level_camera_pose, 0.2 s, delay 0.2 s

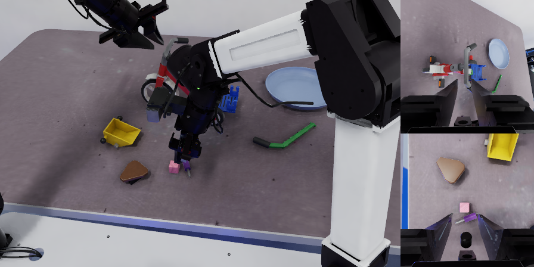R -45 495 503, -34 94 5, 15 0 99, 43. L -101 344 688, 51 76 40, 86 -49 -18, 24. Camera 550, -1 66 75, 100 1 0
R489624376466594505515500599043 L475586422551576540586451482024

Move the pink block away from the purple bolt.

R487630376468595505513499599044 L475586422551576540586452482024
